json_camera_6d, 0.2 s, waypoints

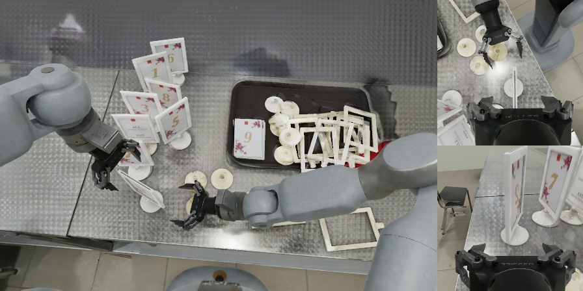R -139 180 868, -85 6 53, 20 -88 43, 102. L -226 75 709, 15 51 85, -50 78 -38, 89. Camera 920, 0 -44 -90
{"right": {"position": [-0.139, 0.180, 0.868], "rotation": [-0.494, -0.474, -0.729, 0.204, -0.878, 0.433], "gripper": 0.102}, "left": {"position": [-0.226, 0.075, 0.709], "rotation": [0.852, 0.369, -0.371, -0.502, 0.776, -0.383], "gripper": 0.089}}

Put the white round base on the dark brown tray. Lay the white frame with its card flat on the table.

{"right": {"position": [-0.167, 0.180, 0.889], "rotation": [-0.491, -0.478, -0.728, 0.207, -0.876, 0.435], "gripper": 0.096}, "left": {"position": [-0.224, 0.085, 0.726], "rotation": [0.847, 0.376, -0.375, -0.510, 0.771, -0.380], "gripper": 0.058}}
